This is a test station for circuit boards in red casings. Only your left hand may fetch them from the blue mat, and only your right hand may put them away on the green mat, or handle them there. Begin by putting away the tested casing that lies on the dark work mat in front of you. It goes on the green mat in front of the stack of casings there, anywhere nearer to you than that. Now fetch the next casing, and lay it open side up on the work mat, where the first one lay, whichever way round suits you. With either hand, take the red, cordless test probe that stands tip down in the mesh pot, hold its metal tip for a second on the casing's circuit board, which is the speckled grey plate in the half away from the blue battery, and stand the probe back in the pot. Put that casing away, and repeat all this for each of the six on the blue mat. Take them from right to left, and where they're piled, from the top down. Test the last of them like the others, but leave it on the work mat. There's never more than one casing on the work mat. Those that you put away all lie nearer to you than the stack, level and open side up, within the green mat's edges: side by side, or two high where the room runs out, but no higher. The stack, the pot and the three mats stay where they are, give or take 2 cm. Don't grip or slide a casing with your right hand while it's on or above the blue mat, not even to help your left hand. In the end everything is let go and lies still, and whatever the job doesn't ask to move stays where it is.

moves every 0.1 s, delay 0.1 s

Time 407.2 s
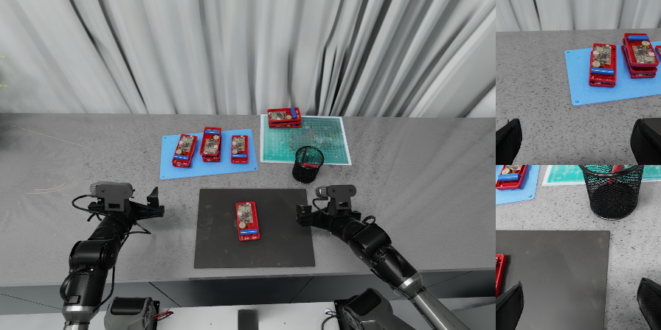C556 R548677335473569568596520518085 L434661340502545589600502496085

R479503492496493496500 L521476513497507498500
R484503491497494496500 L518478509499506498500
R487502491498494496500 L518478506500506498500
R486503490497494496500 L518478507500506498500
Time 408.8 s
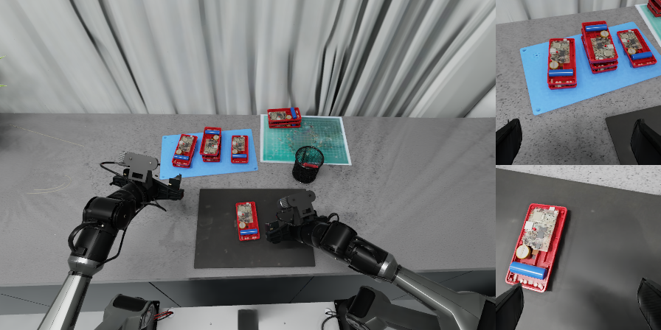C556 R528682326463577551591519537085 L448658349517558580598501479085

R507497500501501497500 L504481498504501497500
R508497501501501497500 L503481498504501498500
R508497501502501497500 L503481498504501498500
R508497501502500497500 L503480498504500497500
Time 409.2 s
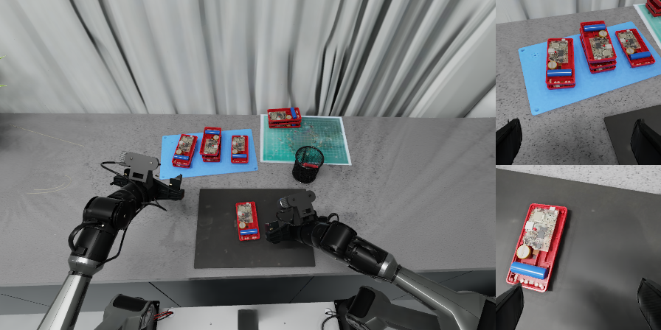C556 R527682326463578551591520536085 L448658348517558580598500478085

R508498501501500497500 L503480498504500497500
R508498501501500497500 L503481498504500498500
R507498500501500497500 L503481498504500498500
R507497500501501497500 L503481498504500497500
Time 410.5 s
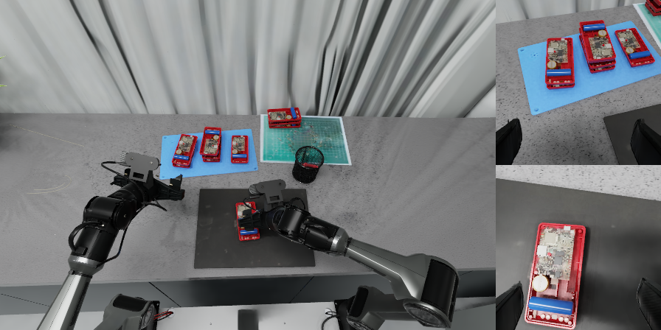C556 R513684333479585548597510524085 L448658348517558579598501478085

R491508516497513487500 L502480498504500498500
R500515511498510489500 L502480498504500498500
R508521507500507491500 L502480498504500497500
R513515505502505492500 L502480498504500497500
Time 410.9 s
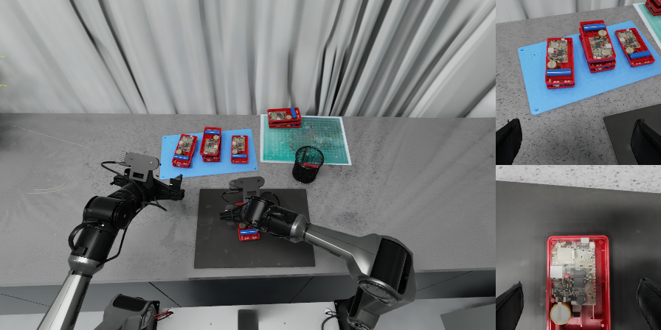C556 R505693337493590543599502513085 L448658348517558579598500478085

R514508504503503494500 L502481499505500498500
R516503503503502495500 L503481499504500498500
R517497502503501496464 L503480498504500497500
R518492501504501495464 L503480498505500497500
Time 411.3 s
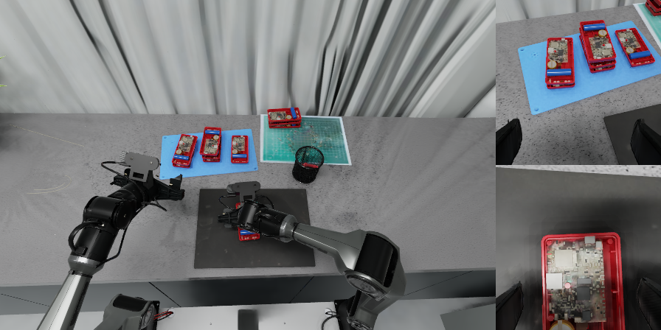C556 R503701338495591542599500511071 L448658348517558579598500478085

R518488501504501495478 L502480498505500498500
R518487502504502495490 L502480498505500498500
R518487502503502495490 L502480498505500497500
R518488502503502496490 L503480498504500497500
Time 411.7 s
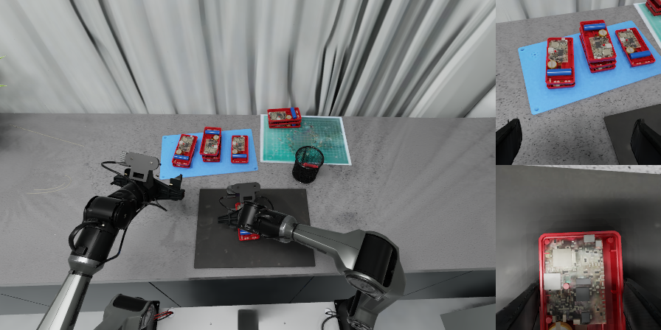C556 R504701338495590543599500512060 L448658348517558579598501478085

R525472505503502496490 L503480498504500497500
R531456508503503497490 L502480498505500497500
R545445519503504497490 L502480498505500497500
R556438529504506497490 L503480498505501497500
R548451522503505496490 L503480498505501497500
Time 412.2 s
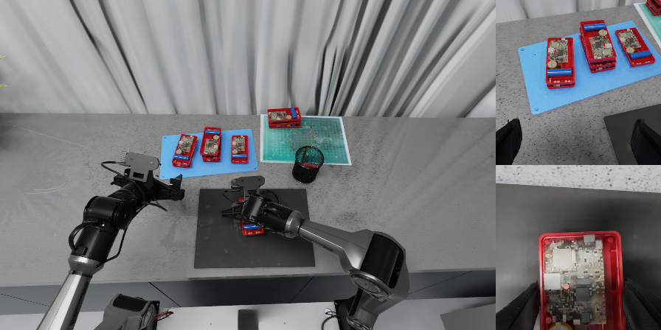C556 R508695342496590542599500510060 L448658348517558579598500478085

R549453523504505496490 L502480499504500498500
R551450527504505496490 L502480498504500498500
R556444536506505497490 L502480498505500497500
R557442539507505498490 L502481498505500497500
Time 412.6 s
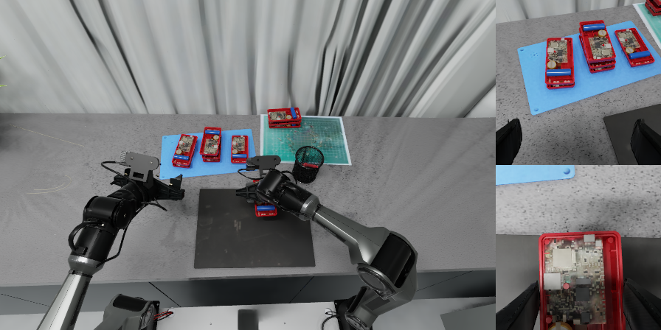C556 R518685352498590544600499506060 L448658348518558579598500478085

R552448534507504498490 L502481498504500498500
R546454528507504498490 L502480498504500498500
R542459525506504498490 L502481498505500497500
R533469513504503498490 L502481498505500497500
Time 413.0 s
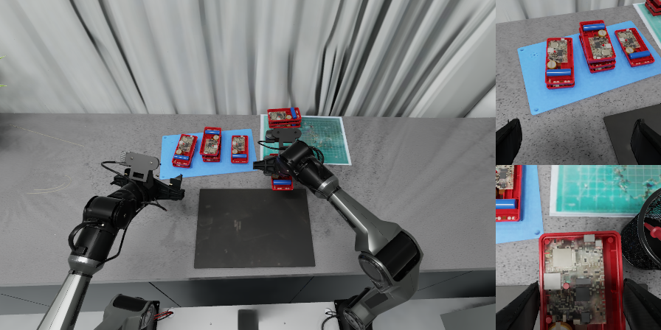C556 R529673367498587549600501503060 L448658348518558579598500478085

R533470513504503498490 L502481498504500498500
R534469516505502499490 L502480498505500498500
R538464522506503500490 L502481498505500497500
R532468514506502499490 L502481498504500497500
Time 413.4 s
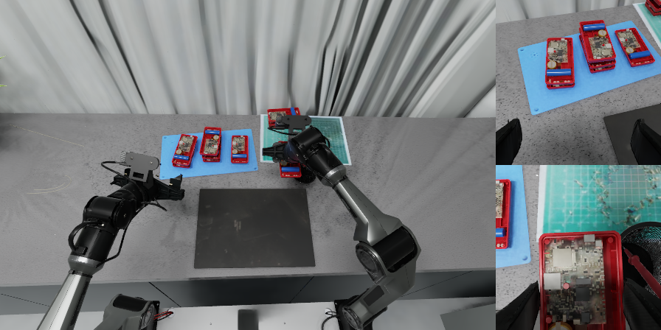C556 R535669375498586552600502501060 L448658348517558579598501478085

R531469514506502499490 L502481498504500498500
R532469516506502500490 L502481498505500498500
R536466522507502501490 L503480498505500497500
R530469513506502500490 L503480498504500497500
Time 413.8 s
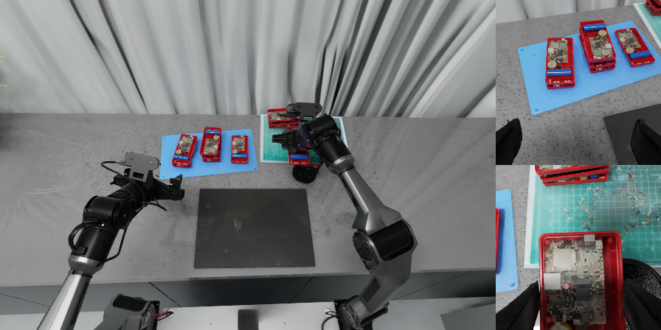C556 R542666384498584555600503500060 L448658348517558579598501478085

R530471513506502500490 L503481498504500497500
R531472516507501500490 L502481498505500497500
R535471521507501501490 L503481498505500497500
R537475524507501500490 L503481498504500498500
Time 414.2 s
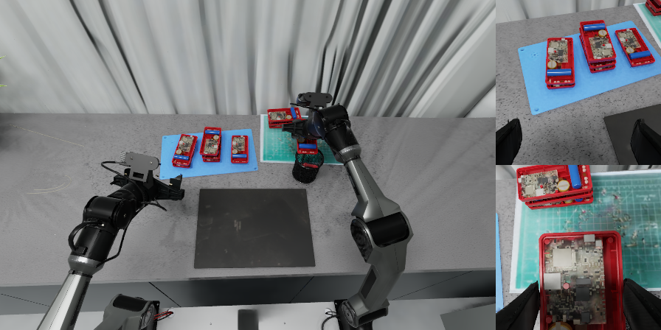C556 R549665393497583556600504499060 L448658348517558579598501478085

R536477524506501500490 L503481498504500497500
R533479521505501500490 L502480498505500497500
R530487517503501500490 L502480498505500498500
R527494512501501499490 L502480498505500498500
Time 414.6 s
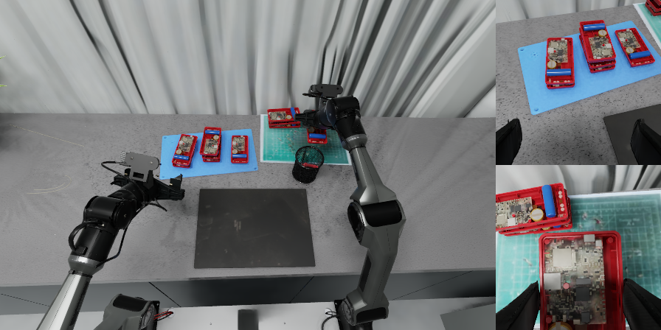C556 R559669406497582557600505497060 L448658348517558579598500478085

R524496508500501499490 L502481498504500497500
R517501501499501498490 L502481498504500497500
R512503495499500497490 L502480498505500498500
R508505491499500497490 L502480498505501498500
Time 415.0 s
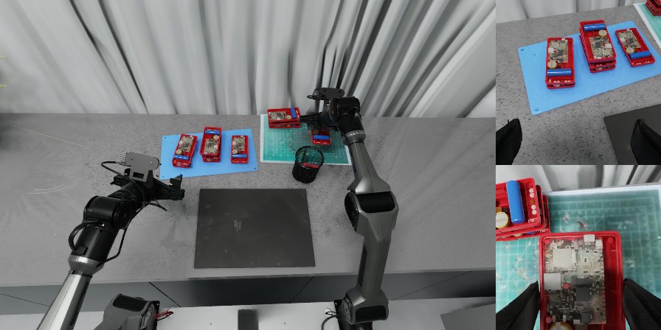C556 R564680411499586552600504496060 L448658348517558579598500478085

R507497491 L503481498504500497500
R508498494500501497490 L502481498505500498500
R508500497499501496490 L502480498505500497500
R508492496500501496490 L503480498504500497500
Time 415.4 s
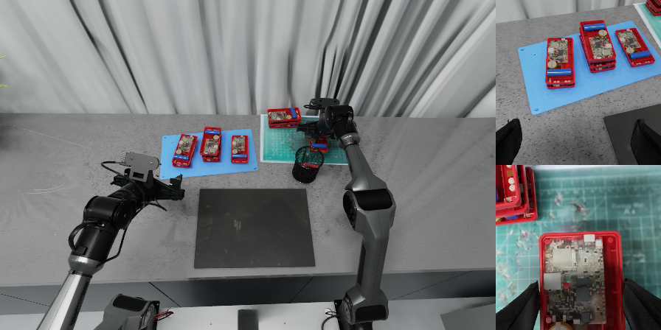C556 R565692411500589546600502496060 L448658348517558579598500478085

R507484494503500497490 L502480498505500498500
R505475493506500498490 L502481498505500497500
R504472491505500499514 L503481498504500497500
R504469489504500499513 L503480498505501498500
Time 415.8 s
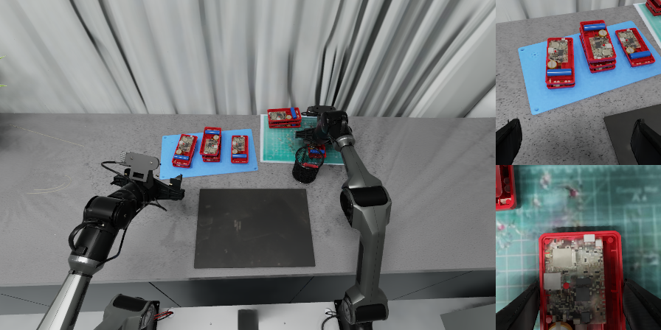C556 R566702412502590543600500496063 L448658348517558579598501478085

R505461489504501498508 L502480498505500498500
R504456488504501498500 L502481498505500498500
R504437486505500499500 L503481498504500497500
R504418483507499499500 L503481498504501497500
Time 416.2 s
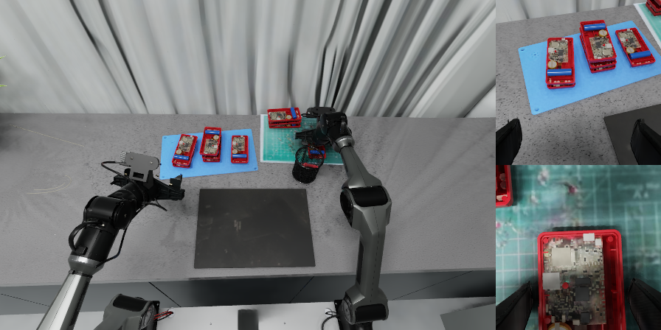C556 R566702412502590543600499496071 L448658348517558579598501478085

R504423484507499499500 L503480498505501497500
R501421475510497500500 L502480498505500498500
R497420467512495502500 L502481498505500498500
R498431469510495502500 L502481498504500497500
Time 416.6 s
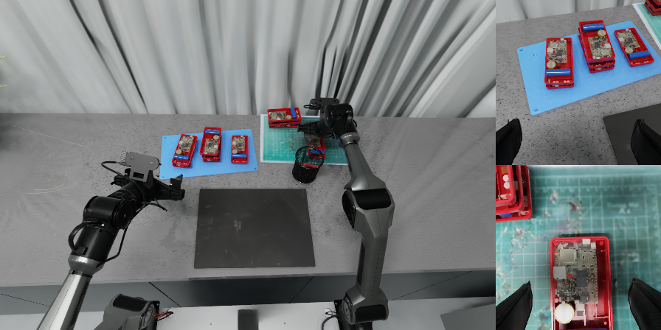C556 R566689410501589546600500498071 L448658348518558579598501478085

R495434462513494501500 L502480498504500497500
R494438452515493501500 L502480498505500497500
R493443445516492501460 L502481498505500498500
R491446445517492502460 L502481498505500498500
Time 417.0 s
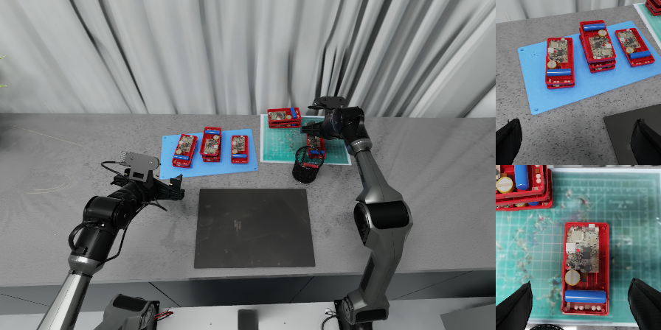C556 R564678400497584554600501504064 L448658348517558579598500478085

R492453451516493501474 L502481498504500497500
R492461451515493501494 L503481498504500497500
R493466450515493501500 L503481498505500498500
R493469452515493502500 L502481498505500497500
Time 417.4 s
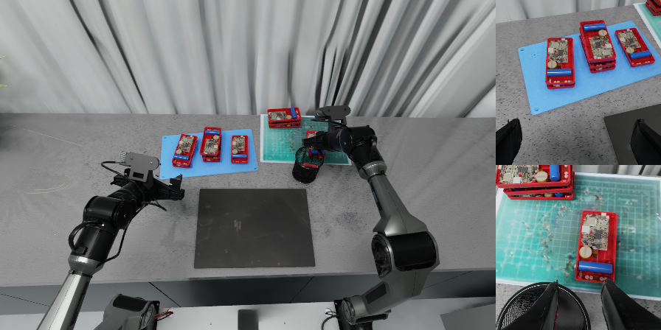C556 R561670387491577564599501512031 L448658348517558579598500478085

R492472451514494502500 L502480498505500497500
R492475452514494502500 L502481499505500498500
R493479455512495501500 L502480498505500498500
R495481466510496501500 L502480498505500497500
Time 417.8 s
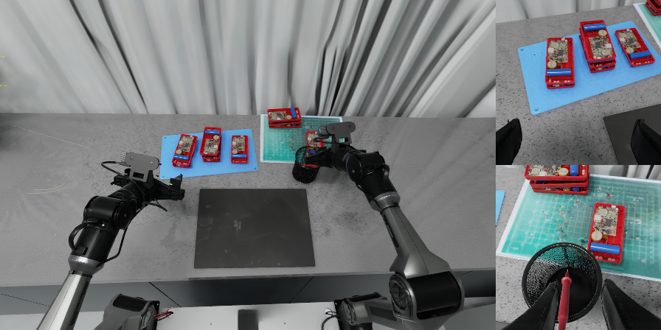C556 R559666373486569571598501518031 L448658348517558579598500478085

R497485472509497501500 L502480498504500497500
R498488475508498501500 L502480498505500497500
R498490477507498500500 L502481498505501498500
R499490479506498500500 L502481498505501498500
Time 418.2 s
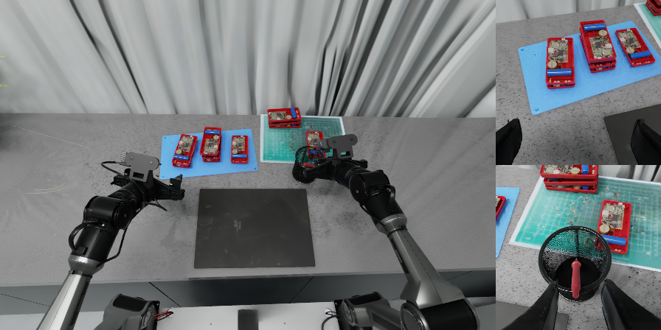C556 R557666365483565574598501522031 L448658348517558579598501478085

R501490482506499500500 L503480498504500497500
R501490485506499500500 L502481498504500497500
R501492488506499500500 L502480498504500497500
R501494490505499500500 L502480498504500497500
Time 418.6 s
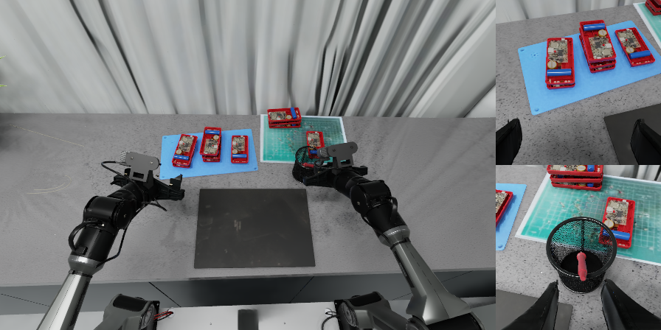C556 R556666361482563575597500523031 L448658348517558579598501478085

R501496491505499500500 L503480498505500497500
R501495492505499500500 L503481498505500497500
R501492493505499501500 L503480498504500497500
R501490494504499500500 L503481498504500497500
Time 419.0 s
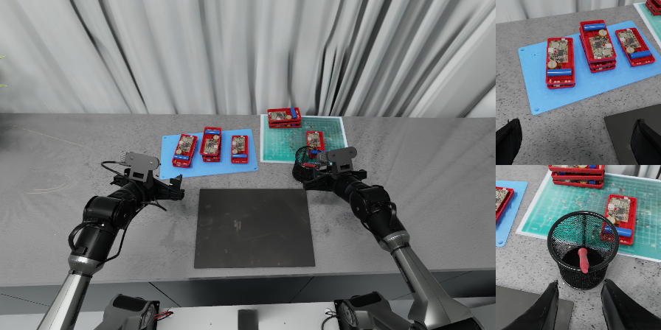C556 R556668360481562576597500524031 L448658348517558579598501478085

R500489495504499500500 L503480498505500497500
R501489495504500501500 L503480498505500497500
R501489495504500501500 L503480498504500497500
R501489495503500501500 L503481498504500497500
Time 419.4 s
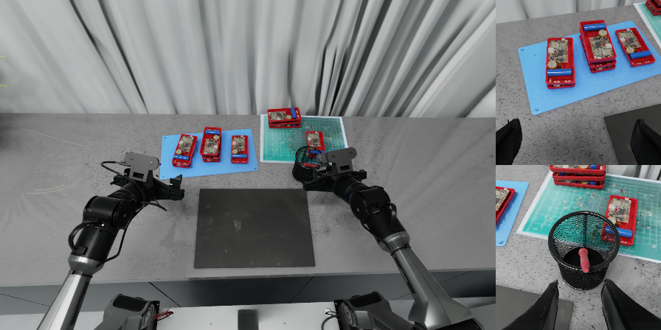C556 R556668360481562576597500525031 L448658348517558579598501478085

R501490495503500501500 L503481498505500497500
R501489494503500500500 L503480498505500497500
R501489494503500501500 L503480498505500497500
R501490495503500500500 L503480498505500497500
R501490495503500500500 L503480498505500497500
R501489495503500500500 L503481498504500497500
R502489495503500500500 L502482498504500498500
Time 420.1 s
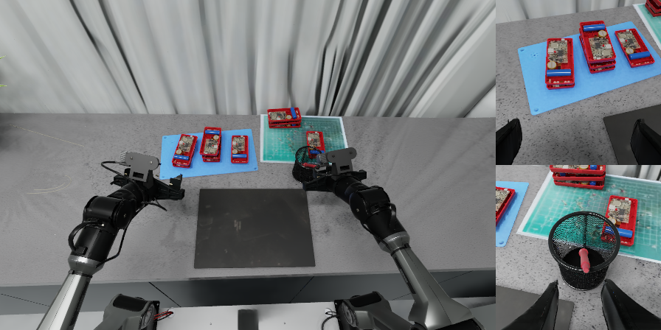C556 R556668360481561577597500524031 L448658349518558580598500478085

R502489495503500500500 L501486498503500499500
R502490495503500500500 L501490497
R502489495503500500500 L500491497
R502489495503500500500 L500491497
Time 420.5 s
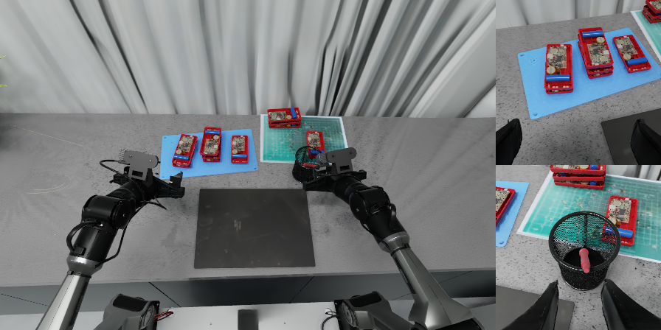C556 R556668360481561577597500524031 L449656349518557580598499479085

R502489495503500500500 L500491498
R502489495503500500500 L500491498
R501489495503500500500 L500491498
R501491495 L500492497
R501495497 L500492497
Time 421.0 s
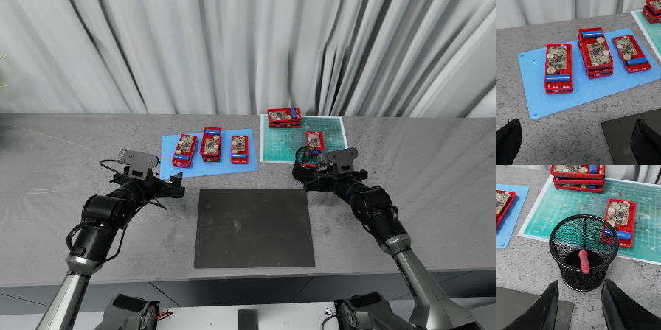C556 R556667359481560578597500524031 L449656349518556581598499479085

R501497498 L500493498
R501497498 L500494498
R501497498 L500494498
R501497498 L500494498
R501497498 L500494498
R500497498 L500494498
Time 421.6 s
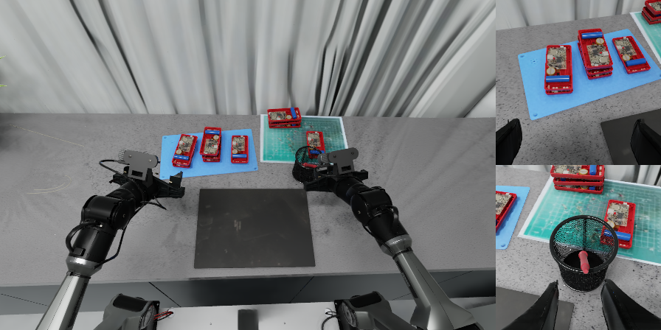C556 R556666359481560578597499524031 L449655349518556581598499479085

R500497498 L500495499
R500497498 L500497499
R501497498 L500499500
R501497498
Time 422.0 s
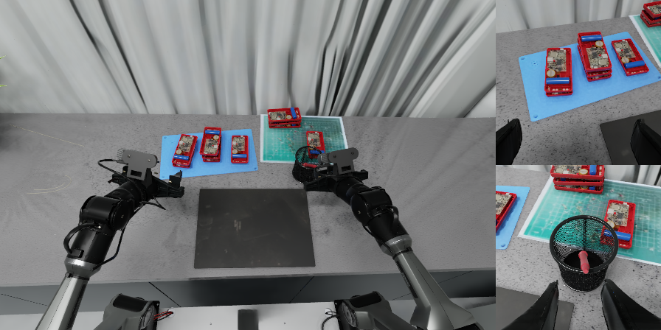C556 R556666359481560578597499524031 L449654348518555581598499478085

R501497498
R500497498 L504505510498501500500
R500497498 L508511519495502501500
R500497498 L513517529491503503500
R500497498 L517522535487504504500
R501497498 L516520530488504503500
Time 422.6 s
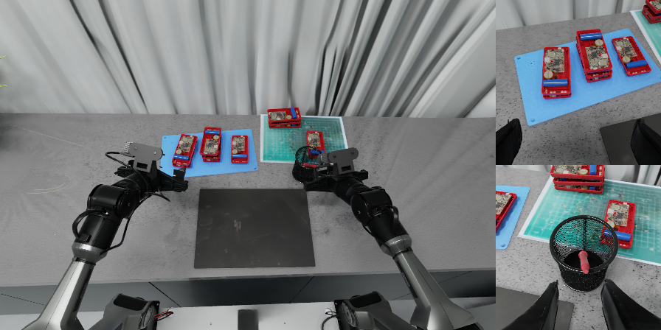C556 R556666359481560578597499524031 L451656354518560578597500477085

R501497498 L515520528488504504500
R501497498 L514518525489504503500
R500498498 L514515522489504503500
R500498499 L511512516491504502500
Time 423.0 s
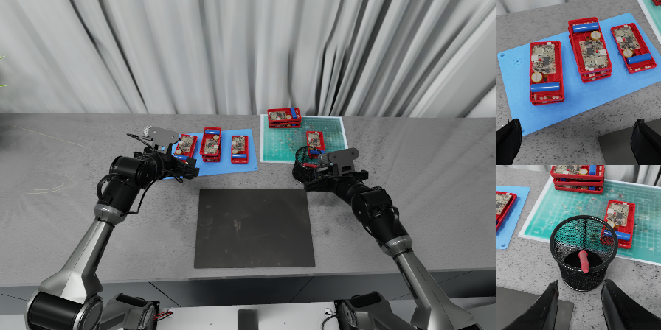C556 R556666359481560578597499524031 L456663366518571568596501474085

R500498499 L510509511493503501500
R500498499 L509507508494502501500
R500498499 L508506506495502501500
R500498499 L506504504496502500500
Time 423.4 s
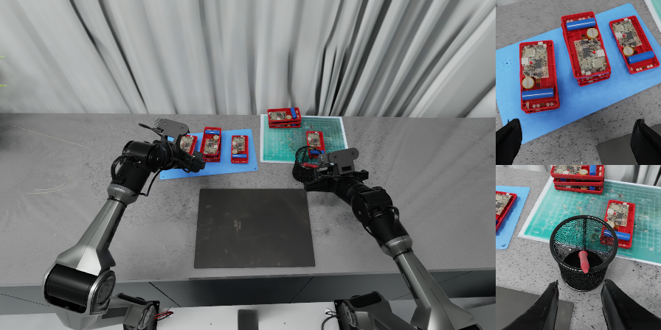C556 R556666359481560578597499524031 L459665370519575563596501471085

R501498499 L504503503496501500500
R501498499 L503502500497501500500
R501498499 L503502500497501500500
R500498499 L504502500497501500500
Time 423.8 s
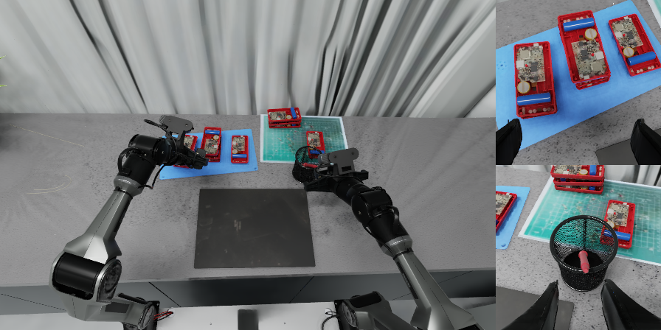C556 R556666359481560578597499524031 L460667373518577561596500471085

R500498499 L504501500
R500498499 L503500497
R500498499 L501499495
L500497494
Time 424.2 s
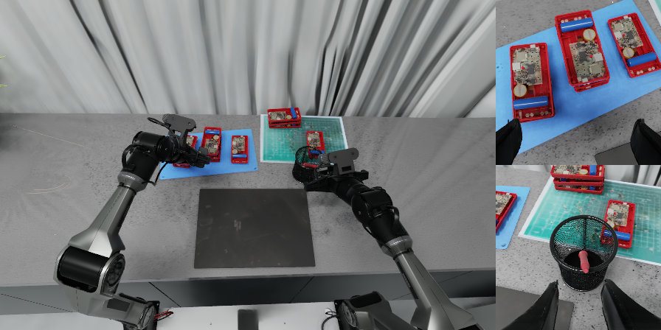C556 R556666359481560578597499524031 L461668375518578560595500470085

L500497494
L500498494
L500498494
L500498494
L500498494
L500498494
L500498494
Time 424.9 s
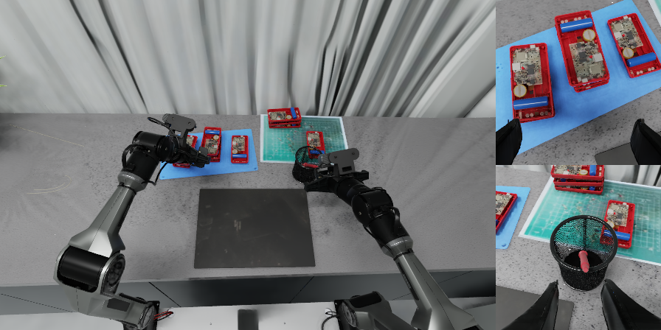C556 R556666358481560578597499524031 L461668375518578560595500470085

L500498495
L500497496
L500497497
L500497498
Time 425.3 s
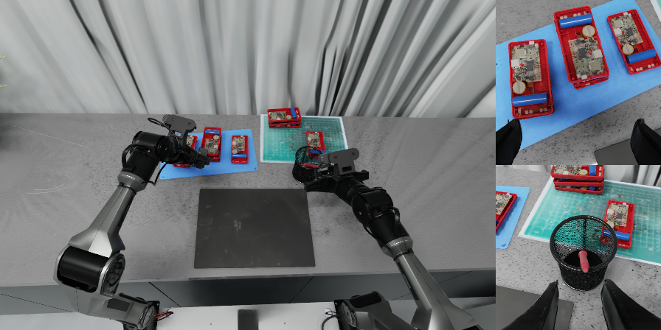C556 R556666358481560578597499524031 L461668374518579558595500470085

L500497498
L500497498
L500497498
L500497498
L500497498
L500498499
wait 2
L510505507502499499500
L521510515503498499500
